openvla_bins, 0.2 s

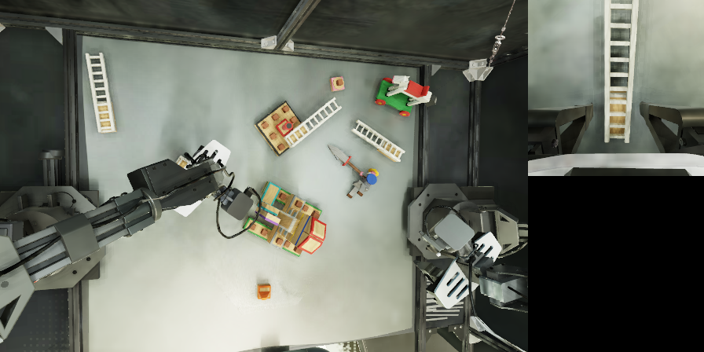R 329 164 620, -25 -2 97, -75 64 -17, 36. L -152 -8 668, -23 -4 97, -54 84 -10, 53. Camera 711, 24 3 -97

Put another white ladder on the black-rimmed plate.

128 128 128 128 128 128 165 128 128 128 128 128 128 253
